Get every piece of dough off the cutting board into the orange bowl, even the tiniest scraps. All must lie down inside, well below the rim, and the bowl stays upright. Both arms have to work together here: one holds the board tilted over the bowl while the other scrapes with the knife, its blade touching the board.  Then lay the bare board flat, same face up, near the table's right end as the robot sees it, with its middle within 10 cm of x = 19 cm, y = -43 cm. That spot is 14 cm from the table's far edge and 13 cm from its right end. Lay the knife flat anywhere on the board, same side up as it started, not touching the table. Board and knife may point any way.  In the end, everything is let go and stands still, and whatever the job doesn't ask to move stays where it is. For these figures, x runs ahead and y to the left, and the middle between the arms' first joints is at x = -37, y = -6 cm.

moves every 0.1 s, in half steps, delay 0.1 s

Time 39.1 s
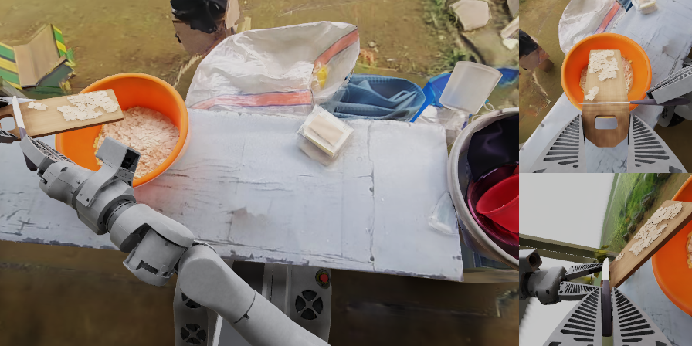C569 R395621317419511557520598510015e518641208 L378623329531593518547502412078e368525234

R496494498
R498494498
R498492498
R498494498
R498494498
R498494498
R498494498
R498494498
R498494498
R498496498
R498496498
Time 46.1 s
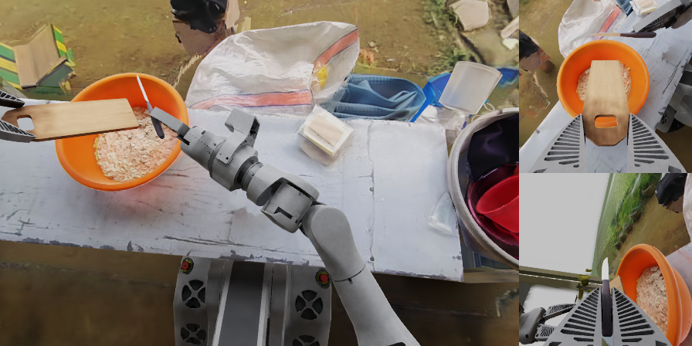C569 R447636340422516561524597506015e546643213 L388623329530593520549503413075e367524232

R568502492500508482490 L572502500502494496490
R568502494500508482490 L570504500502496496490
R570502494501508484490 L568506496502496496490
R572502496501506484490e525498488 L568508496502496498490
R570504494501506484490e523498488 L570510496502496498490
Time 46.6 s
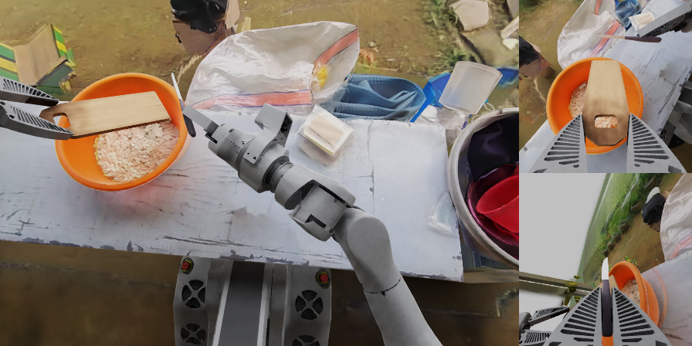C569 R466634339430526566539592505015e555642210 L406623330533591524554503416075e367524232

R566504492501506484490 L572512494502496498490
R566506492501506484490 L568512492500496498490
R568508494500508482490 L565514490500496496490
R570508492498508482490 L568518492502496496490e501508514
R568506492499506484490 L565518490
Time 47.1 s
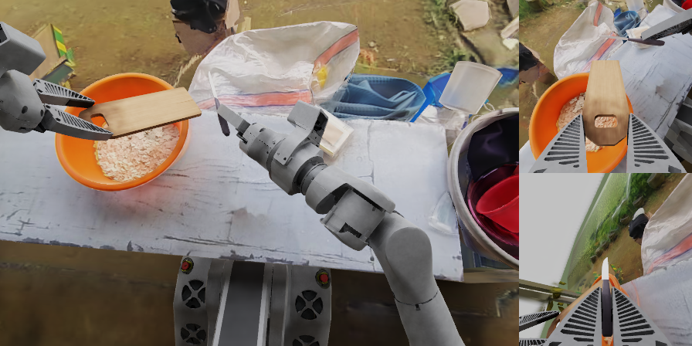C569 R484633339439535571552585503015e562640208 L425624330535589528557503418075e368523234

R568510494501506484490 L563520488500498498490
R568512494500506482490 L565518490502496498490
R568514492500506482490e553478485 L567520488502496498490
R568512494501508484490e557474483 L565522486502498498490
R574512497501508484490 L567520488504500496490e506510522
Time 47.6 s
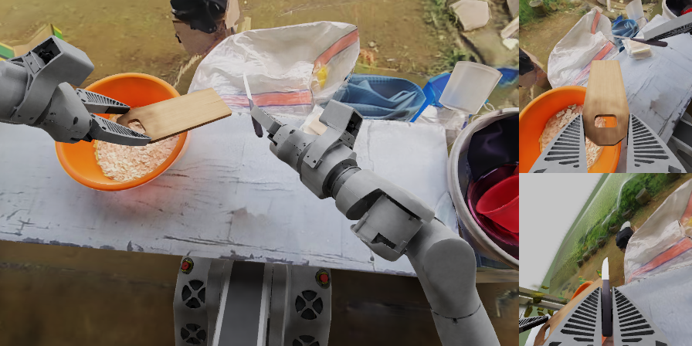C569 R501633338448542575564577501015e572636206 L442628327536588531561503421075e370524238

R572514496500508482490 L571518490504498496490e508510521
R570518494498508482490 L569522486502498496490
R568518492498506482490e544470478 L569524486502498496490
R570518494500506482490e550466475 L571520488504498496490
R572516496501508484490 L571520488504498496490
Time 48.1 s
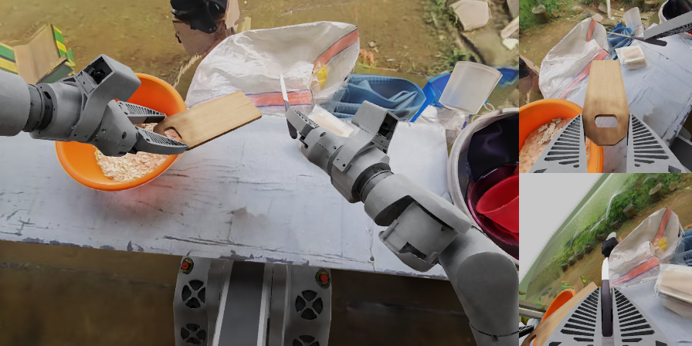C569 R519635337460548578575566497015e583630202 L459632325539585535563504422075e373525244

R572518496501508484490 L571520488504500496490
R572518496500508482490 L571520488504500496490e519514532
R570520494500506482490e536466475 L571520486503498494490e519516534
R572522494500506482490e538464473 L568530480501498494490
R574522495500508482490 L569526482502498496490
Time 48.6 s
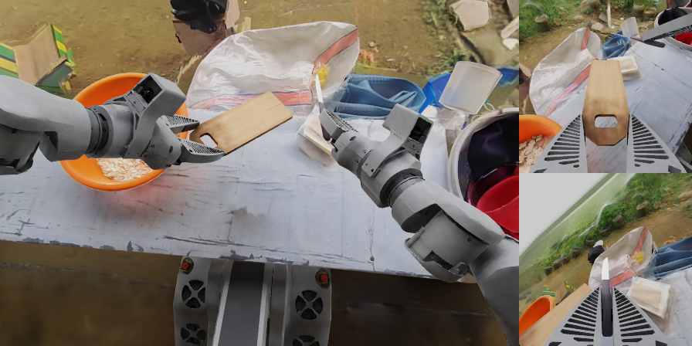C569 R537637337472552581583555493015e591623197 L476636323542582540564504424075e379526251

R572522494498508482490 L571524484502498496490
R570520494499508484490 L571524484504498496490
R574522495500508482490 L571524482504500496490e532524541
R572524494500508482490e520474474 L570524480502500496490e534530541
R570524492499506484490e520474474 L568532476499498494490
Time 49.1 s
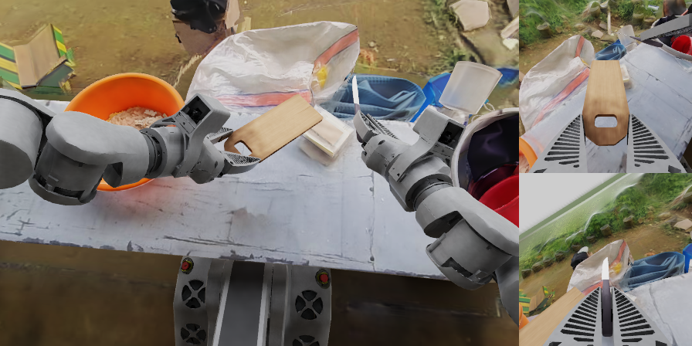C569 R555639336486554583590542488015e595619191 L493640320544579544566505425075e388528260

R572522494498508482490 L570530478501498494490
R572524494498508482490 L570526480502498496490
R572522494501506484490 L570526480502498496490
R570522494501506484490 L571526482504498496490
R568526492499508484490 L570526480504498496490e549540536
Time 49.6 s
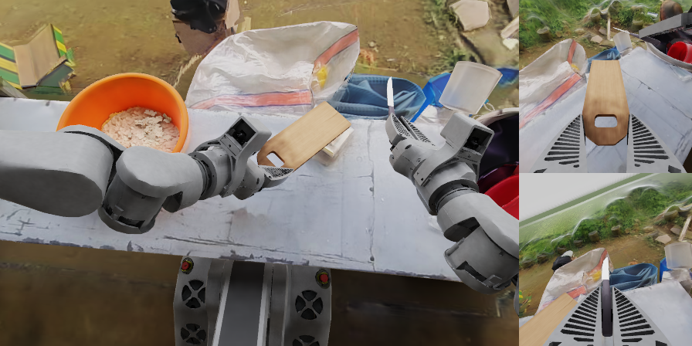C569 R573642336499553584594529482015e598615186 L510646316546576547568504427075e399534269

R570522494498508482490 L570526480501500494490e551544534
R570520494500506482490 L568532480501500494490
R570520494501506484490 L569528484504498496490
R570524492499508484490 L571526482504498496490
R570520494499508484490 L571526482503498494490
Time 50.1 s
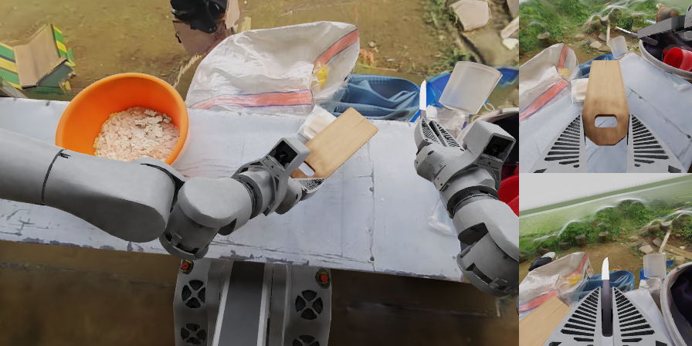C569 R588645335511552585596517477015e598614183 L524652313548572550569504428075e412542276

R570516496501506484490 L571526482503498494490
R570514496501506484490 L570528480
R560516495501506486490 L570528480502500496490e577526503
R550510496501506488490 L571528482503498494490e576526499
R534510495499504492490 L569530484505498493490
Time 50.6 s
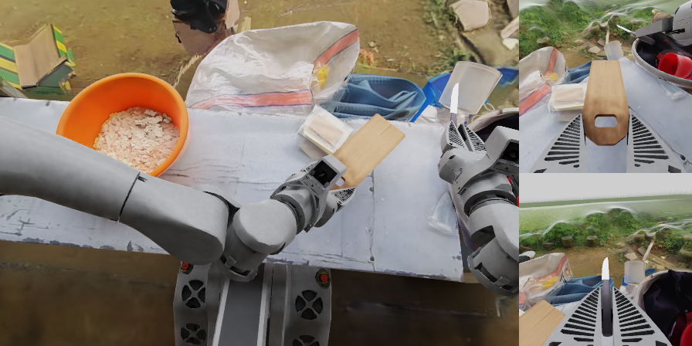C569 R606648335524549584596503471015e598613180 L543659309550569553571503430075e430552279

R524510498499502494490 L569530482503500494490
R514508499 L564538480502500496490
R504508498 L563540482504498496490e573536483
R500508498 L555548483504498496490e569538482
R500506498 L549550486504500496490
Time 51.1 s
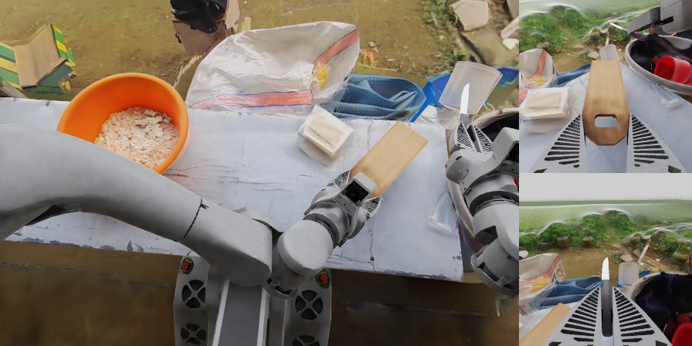C569 R611648334527548584595500470015e598613180 L558667307552564556572503431075e446561277

R500504498 L529534489
L519534490500500496490
L518536496
L515540493502500498490e531524485
L514522495e527510488
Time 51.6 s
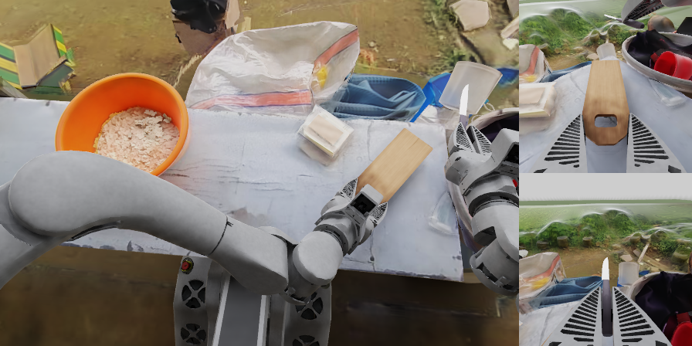C569 R611649334527548583595500470015e598613179 L564677306553562558572503431075e454569275

L514514495
L508518497
L504522496
L506514495
L506510497
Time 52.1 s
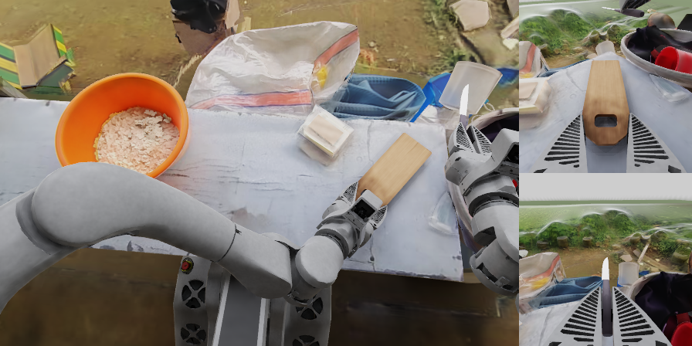C569 R611649334527548583595499470015e598613179 L565682305553562558572503431075e457572273

L506508497
L504508498
L504510498
L504510498
L504508498
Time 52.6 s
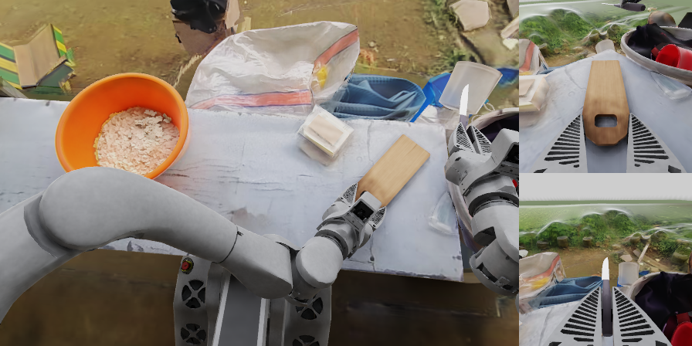C569 R611649334527548583595499470015e598613179 L565685305553562558572503431075e458574272

L504502498
hold
hold
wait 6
L500500500500500498530
L500500500500500500530
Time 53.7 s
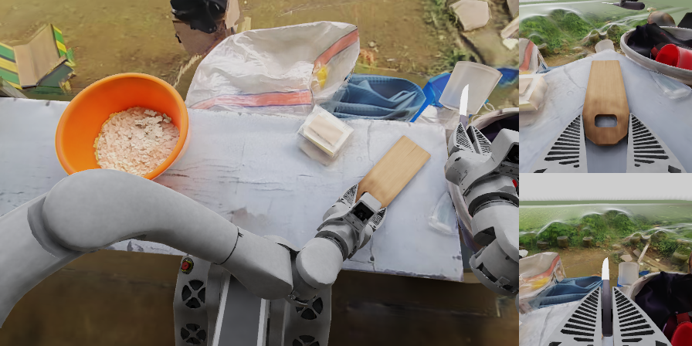C569 R611649334527548583595499470015e598613179 L566685305554561558572502431076e458575272

L498502500500500500526
L498502500500500500505
L496502500
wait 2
L492492497
L487480491
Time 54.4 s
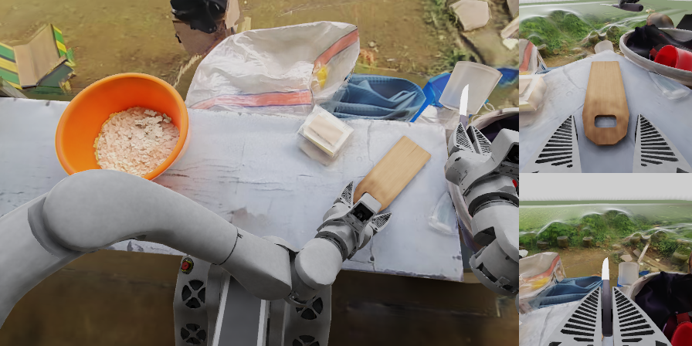C569 R611649334527548583595499470015e598613179 L566685304554561558572502431103e458574272

L477466488
L471456487
R489508493 L459456492500502500500
R479514488500502500490 L452456498500504500500
R468524479 L440462505502504500500e459444516
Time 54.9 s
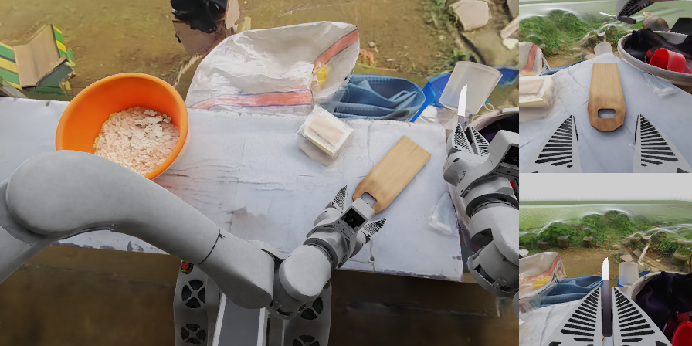C569 R610649334527548584595499470015e598613179 L560678300555562557571501430103e453569275

R462526477500504500490 L437468510502504500500e459444512
R455534472500506502490 L441466511502506500500
R451530472 L439468512502506500500
R451530472500504500490 L435472512500506500500
R453534470500506500490e466538483 L435472512500506500500
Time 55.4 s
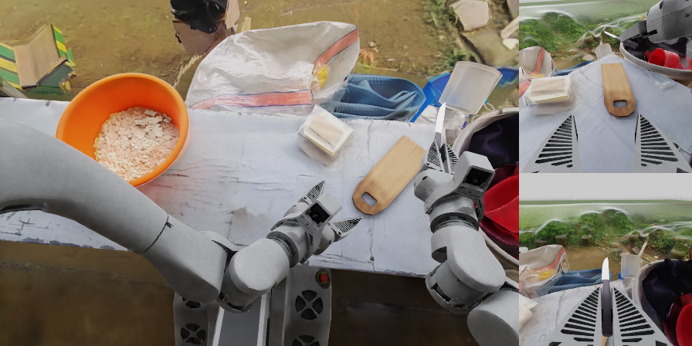C569 R598658327530548582594499467015e594618174 L543671300558561553566502425103e440556278

R454530474502506502490e458544484 L435472514502506500500
R452530476502506502490 L437474514502506500500
R456532478 L437474514500504500500
R460532481502504502490 L439472513500504500500
R479518490e457534488 L463482511
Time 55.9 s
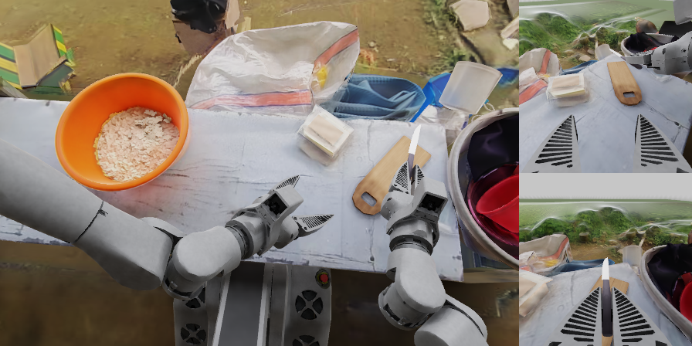C569 R586669319533549581593498463015e586625170 L528665301561561550562502421103e425547279

R488518497e451538488 L473486510502502500500
R488532495 L472490502
R485540491 L472490504500502502500
R494520497e465522495 L484492505
R500518500500502500490e459524494 L488494505
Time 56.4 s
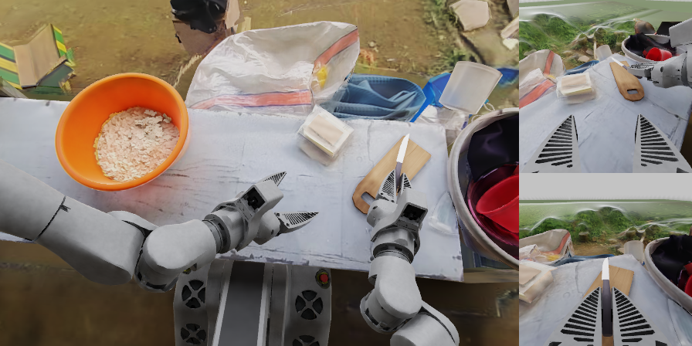C569 R582675317533548581593499463015e578631167 L521662302563561548560502420103e418543277

R502524498 L488498501
R500522498 L490498501
R500516500 L490498501500502500500
R500512502e470516497 L492498501
R500506502e464518497 L494500503
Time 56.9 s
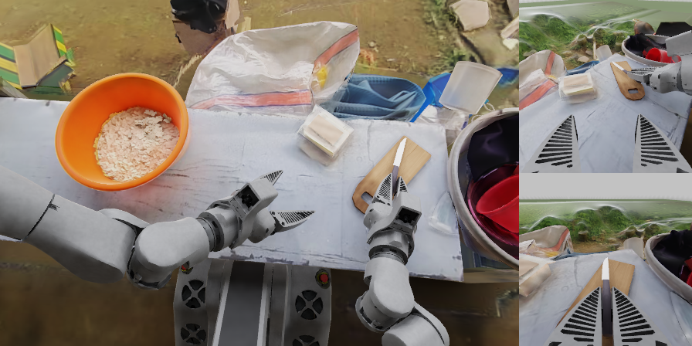C569 R582680317534548581592499462015e573634165 L519662302563561548559502420103e416541277

R502510498
R504510498
R504510500
R502510500e476510498
R500508500e472512499
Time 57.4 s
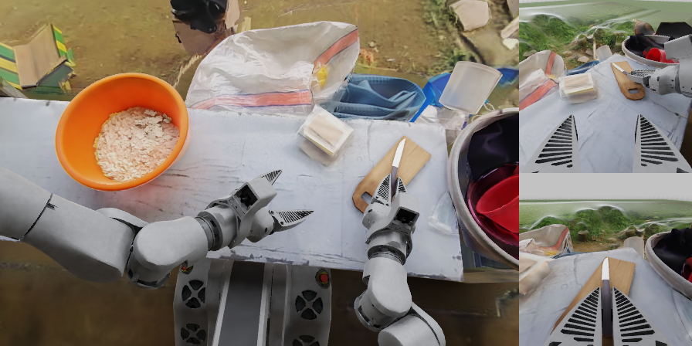C569 R582682317534548581593499462015e568636164 L518662303563561548559502420103e415541276

R504506498
R506502499
R506502499
R506502499
R506502499
R506502499
R504502498
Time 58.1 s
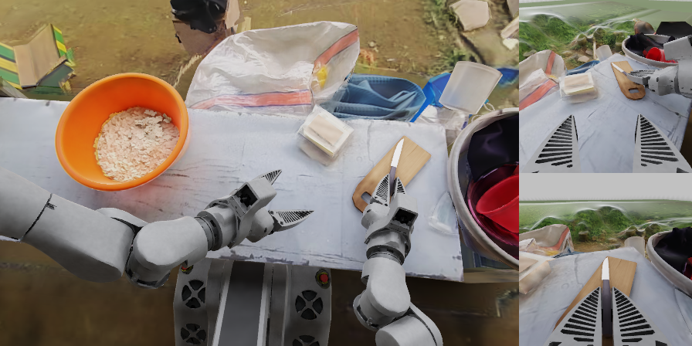C569 R581682317534548581593499462015e565637164 L518662303563561548559502420103e415541276

hold
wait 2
R502500498498502500528
R500500500498502500528
R498500502500500502522
R497494506
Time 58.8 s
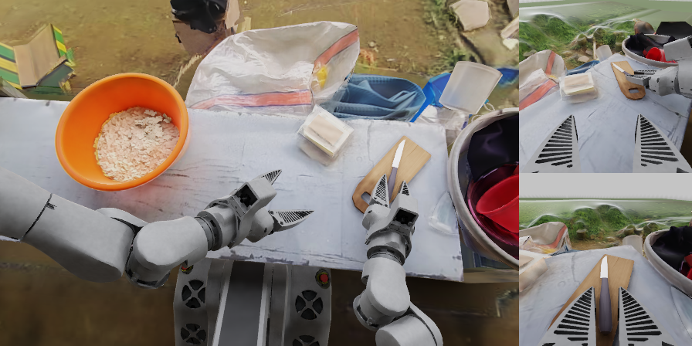C569 R582683316535549580592498461039e564638164 L518662303563561548559502420103e415541276

R496494504
R496496502
R496496504
R496484502
R494474501
R496462498
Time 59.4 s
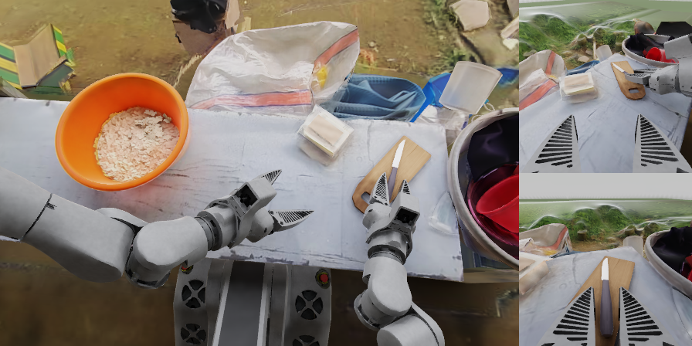C569 R582682317534549580592499461041e564638164 L518662303563561548559502420103e415541276

R496456496e484506499
R494448497e476510500
R490446495
R492450497
R492456499
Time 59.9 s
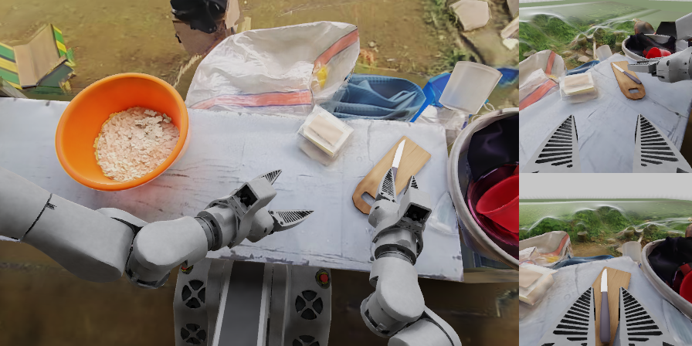C569 R582670315535549580592499461041e562639165 L518662303563561548559502420103e415541276

R494464501e469514509
R494470505e461516510
R494482505
R497486506
R499490506
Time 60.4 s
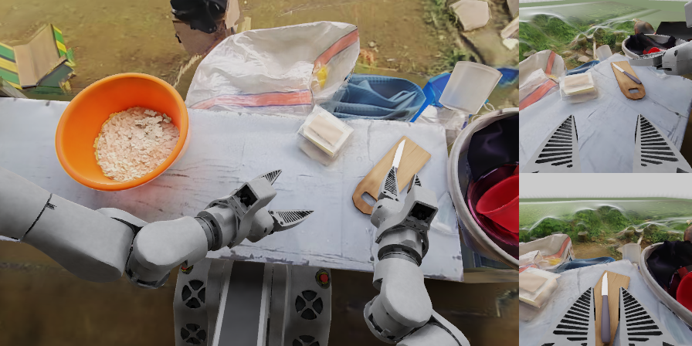C569 R581665314534549580592499461041e557640166 L518662303563561548559502420103e415541276

R499490506
R499490506
R499490506
R499490506
R498494504
R498496502
hold
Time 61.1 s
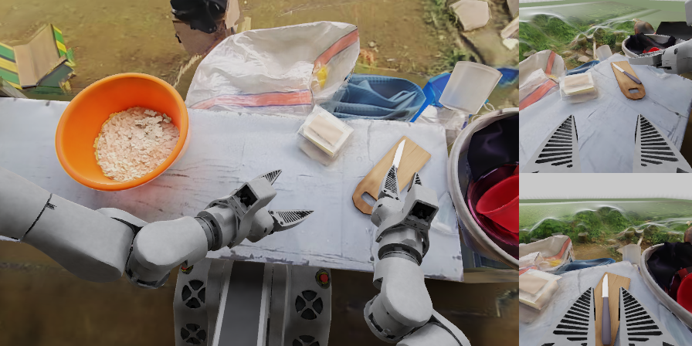C569 R581664315534549580592499461041e557641166 L518662303563561548559502420103e415541276

hold
hold
hold
hold
hold
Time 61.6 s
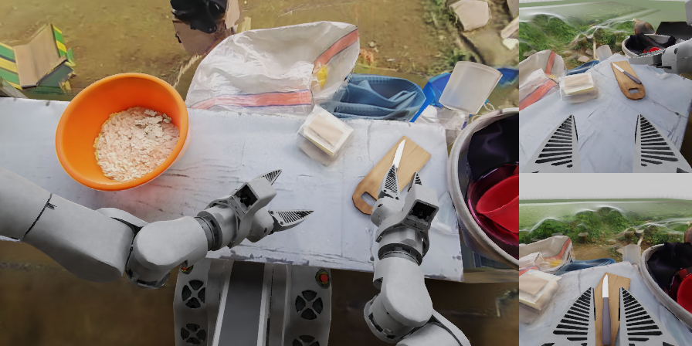C569 R581664315534549580592499461041e557641166 L518662303563561548559502420103e415541276

hold
hold
hold
hold
hold
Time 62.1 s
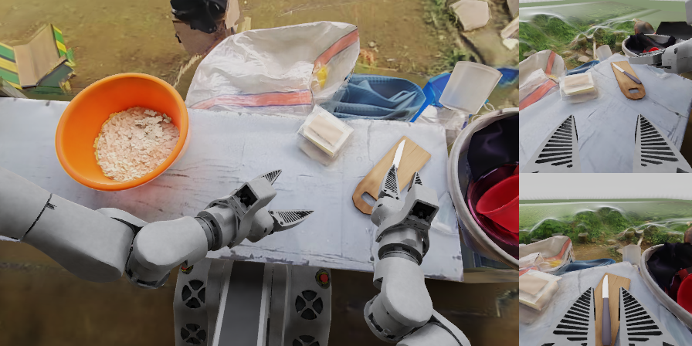C569 R581664315534549580592499461041e557641166 L518662303563561548559502420103e415541276

done
